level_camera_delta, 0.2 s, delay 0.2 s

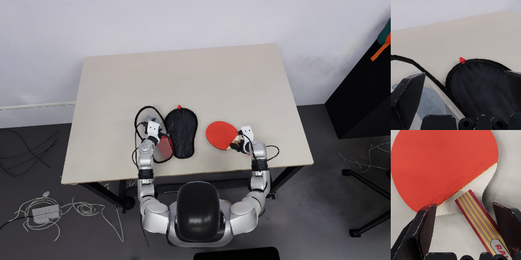R 175 1044 476, -40 77 50, 91 28 31, 61. L -171 956 548, 33 20 92, 94 2 -34, 85. Camera 1072, -2 88 47, 100 2 0

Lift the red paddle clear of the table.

R499502498499500502499
